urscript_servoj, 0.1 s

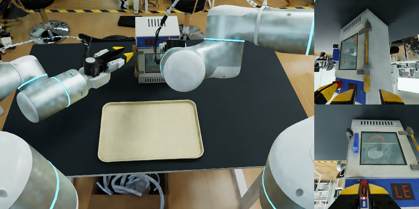R joints -102 53 -4 118 -141 29 -1, 849 -52 226, 80 0 -60, -1 100 0, 8. L joints 78 58 32 82 144 112 48, 830 108 216, 72 -67 -20, 68 73 0, 35. Camera 76 26 857, 62 -3 -79, -4 -100 1
servoj([-1.7884, 0.9248, -0.0680, 2.0585, -2.4675, 0.5129, -0.0221]) # right
rq_move(240) # right
servoj([1.3636, 1.0121, 0.5548, 1.4254, 2.5151, 1.9574, 0.8389]) # left
rq_move(191) # left

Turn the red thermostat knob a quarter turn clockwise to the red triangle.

servoj([-1.7767, 0.9334, -0.0794, 2.0544, -2.4747, 0.5416, -0.0043]) # right
rq_move(248) # right
rq_move(190) # left
